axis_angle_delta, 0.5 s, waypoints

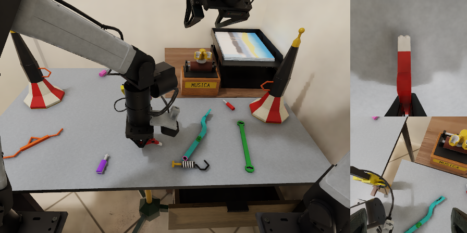R 322 -84 317, 54 35 -77, 39 -91 -13, 79. L 229 66 20, 1 3 -100, -100 -9 -2, 8. Camera -166 -14 465, 75 -2 -66, -1 -100 3

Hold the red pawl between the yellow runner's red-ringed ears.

right position: 0.0 -0.1 0.1; rotation: 0.33 -0.50 -0.80 0.2; gripper: 7.9
left position: 0.0 0.0 -1.4; rotation: -0.37 0.93 0.01 0.3; gripper: 0.0
